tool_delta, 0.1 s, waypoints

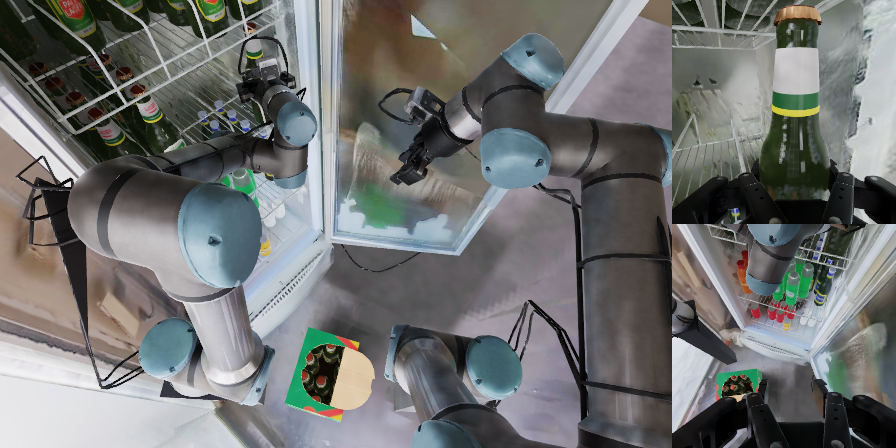R 141 556 458, -39 91 17, 38 0 92, 53. L -190 591 783, -41 30 86, 91 1 42, 67. Camera 1695, 1 86 51, 100 -2 0

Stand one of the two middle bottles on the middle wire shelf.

R495498505500500501501 L500498502500499499460
